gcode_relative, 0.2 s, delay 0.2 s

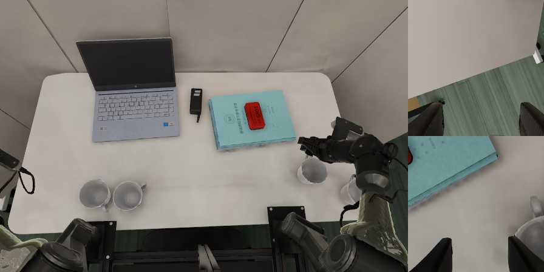R 232 -372 171, 36 11 -93, -31 -92 -23, 38. L 171 564 240, 41 63 -66, -36 -55 -75, 54. Camera -8 1 864, 38 -6 -92, -4 -100 5

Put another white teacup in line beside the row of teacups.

T1 G91 G1 X-45.9 Y-43.3 Z0.8 A0.2 B0.5 C-13.7 S38.5
T2 G91 G1 X0.0 Y0.0 Z0.0 A0.0 B0.0 C0.0 S53.8
